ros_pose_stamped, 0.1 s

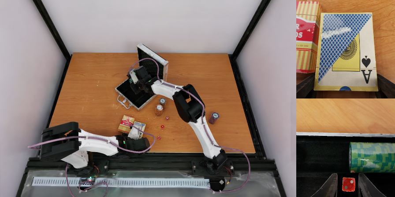R 478 97 38, 51 47 -72, 71 -70 4, 23. L 149 76 16, 61 -14 -78, -24 -97 -2, 65. Camera -178 1 952, 52 1 -85, 0 -100 -1
right_pose: {position: {x: 0.4777, y: 0.0968, z: 0.0379}, orientation: {x: -0.851, y: -0.364, z: -0.356, w: 0.127}}
right_gripper: {position: 0.0229}
left_pose: {position: {x: 0.1489, y: 0.0761, z: 0.0161}, orientation: {x: 0.935, y: -0.120, z: 0.333, w: 0.031}}
left_gripper: {position: 0.0647}

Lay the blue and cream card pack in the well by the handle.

right_pose: {position: {x: 0.4735, y: 0.0928, z: 0.0682}, orientation: {x: -0.856, y: -0.365, z: -0.346, w: 0.119}}
right_gripper: {position: 0.0230}
left_pose: {position: {x: 0.1459, y: 0.0644, z: 0.0171}, orientation: {x: 0.935, y: -0.120, z: 0.332, w: 0.031}}
left_gripper: {position: 0.0572}
